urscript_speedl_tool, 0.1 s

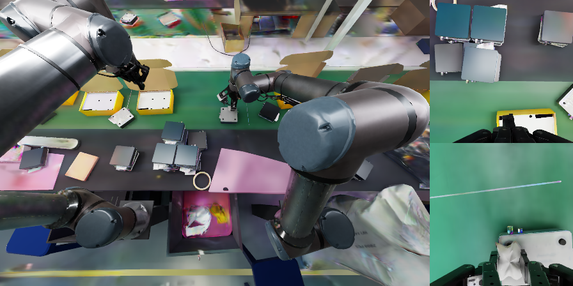R 104 717 522, -1 100 0, -10 0 -99, 30. L -296 440 425, 1 100 0, -100 1 0, 0. Camera 753, 0 93 37, 100 0 0

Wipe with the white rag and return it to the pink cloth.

speedl(in_tool([0.004, 0.030, 0.000, 0.00, 0.00, 0.00]), a=5) # right
rq_move(255) # right
speedl(in_tool([0.000, 0.000, 0.000, 0.00, 0.00, 0.00]), a=5) # left
rq_move(255) # left
